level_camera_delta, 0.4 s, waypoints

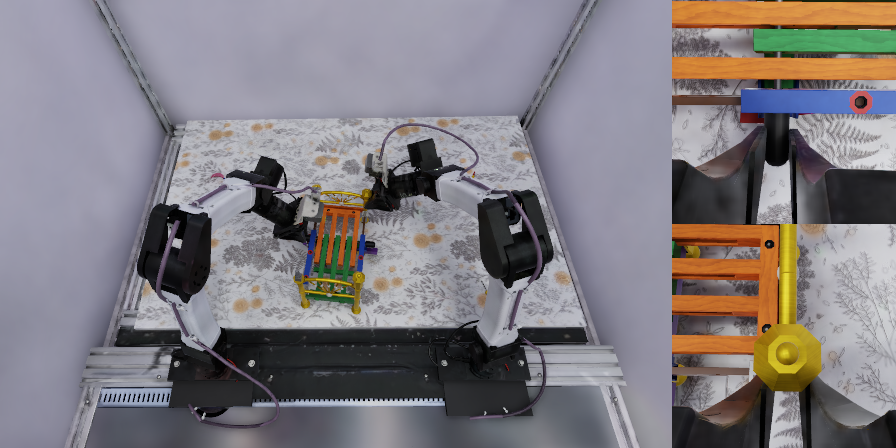R 69 853 568, -87 48 11, 12 -2 99, 15. L -98 883 486, 69 71 -9, -13 0 -99, 15. Camera 949, -2 86 51, 100 2 0

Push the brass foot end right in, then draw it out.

R497499490498499500485 L499500501501501500485
